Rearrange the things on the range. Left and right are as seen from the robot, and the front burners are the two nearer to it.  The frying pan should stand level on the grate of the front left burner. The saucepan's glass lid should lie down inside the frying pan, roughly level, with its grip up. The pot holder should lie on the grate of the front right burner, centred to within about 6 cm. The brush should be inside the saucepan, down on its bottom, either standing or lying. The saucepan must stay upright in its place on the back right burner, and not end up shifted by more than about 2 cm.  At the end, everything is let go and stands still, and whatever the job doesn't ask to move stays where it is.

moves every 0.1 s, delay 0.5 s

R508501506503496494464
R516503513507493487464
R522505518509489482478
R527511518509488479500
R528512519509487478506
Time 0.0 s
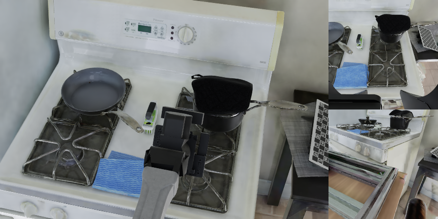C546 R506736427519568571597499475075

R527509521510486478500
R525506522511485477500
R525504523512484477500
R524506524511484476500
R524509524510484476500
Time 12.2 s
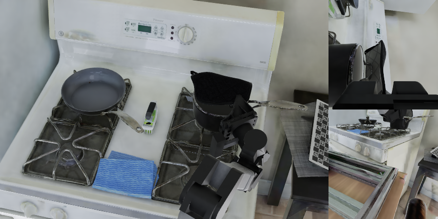C546 R549739490460481590503402481004

R505481501506504499497
R505480501506504499497
R504480500506503498497
R503485500505502498497
R501491499503501498497
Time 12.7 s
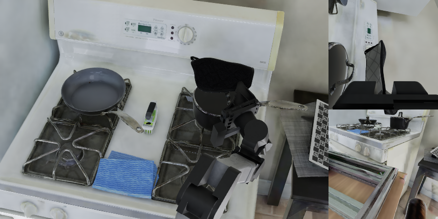C546 R548727490459477589501403476004

R500495499
R499497499
R499497499
R499497499
R499497499
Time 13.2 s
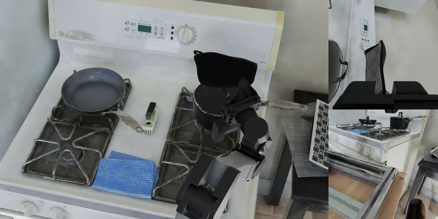C546 R550723490462475589500404473004

R499498499
hold
hold
hold
hold
R494500488499502500497
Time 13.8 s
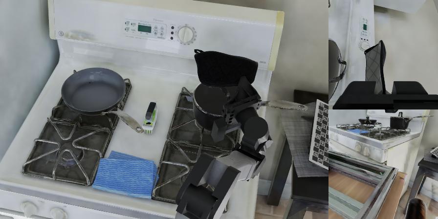C546 R550723490462474589500404472004

R489499477499504499497
R483500465498506499497
R482498461498508498497
R483500459498509498497
R484504460497509498497
R490509471497508499497
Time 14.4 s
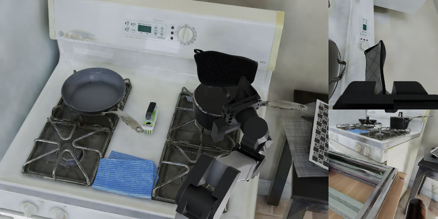C546 R549722489463474589500404472004

R490514471496508500497
R490519469495509500497
R490522470494508501497
R489523470494507500497
R489529469493507500497
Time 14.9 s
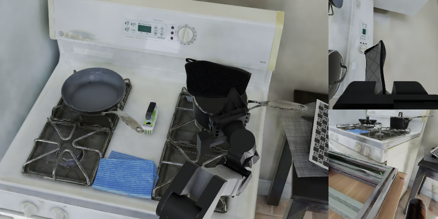C546 R540718473468477592495404474004

R489536469491507501497
R491543471489506501497
R493547472489506501497
R493554472487506502497
R493560473486505502497
